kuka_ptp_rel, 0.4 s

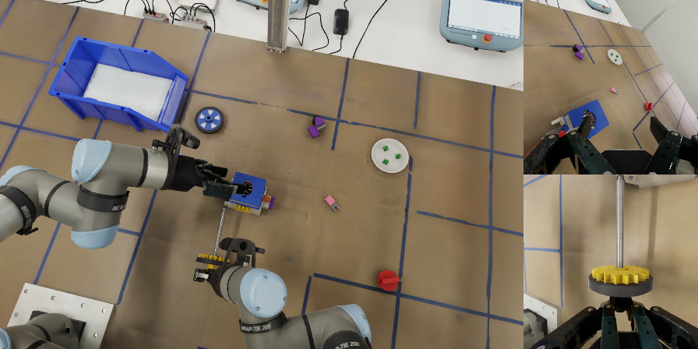R joints 114 -89 145 -160 -66 24, 250 5 80, 3 45 -89, 5 -89 -45, 19. L joints -98 -95 -127 -20 44 4, 460 -17 237, 23 -76 -61, -49 -63 60, 88. Camera 256 -122 972, 30 7 -95, 22 -98 0

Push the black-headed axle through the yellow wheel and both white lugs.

R: PTP_REL {A1 0.63, A2 0.18, A3 0.47, A4 -1.69, A5 -0.23, A6 3.04}
R: GRIP(0.3)
